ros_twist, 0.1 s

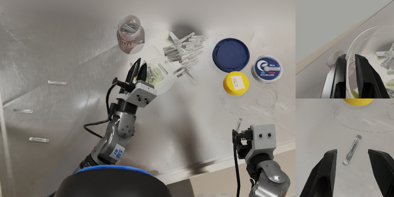R 196 -276 35, 73 8 -67, 10 -99 -1, 39. L 349 -1 139, 96 -27 4, -21 -83 -51, 10. Camera 106 -21 700, 26 0 -96, 2 -100 0

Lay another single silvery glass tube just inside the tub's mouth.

right_twist: {linear: {x: 0.014, y: 0.008, z: -0.036}, angular: {x: 0.00, y: 0.00, z: 0.00}}
right_gripper: {position: 0.040}
left_twist: {linear: {x: 0.000, y: 0.000, z: 0.000}, angular: {x: 0.00, y: 0.00, z: 0.00}}
left_gripper: {position: 0.000}
